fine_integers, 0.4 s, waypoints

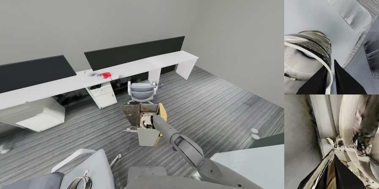R 484 -96 695, -34 -14 -93, 94 -12 -32, 15. L -30 693 584, -4 2 -100, -80 60 4, 17. Base. Camera 159 59 1684, 69 0 -73, 0 -100 0
48444,-9596,69491,-21939,-20004,5256,1508,-2996,69270,58407,13872,-27899,-555,1719,0,0,0

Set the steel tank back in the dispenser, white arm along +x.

48145,-9733,68993,-21921,-20022,5255,833,-2704,69259,58282,13855,-27957,-491,0,-1,0,2
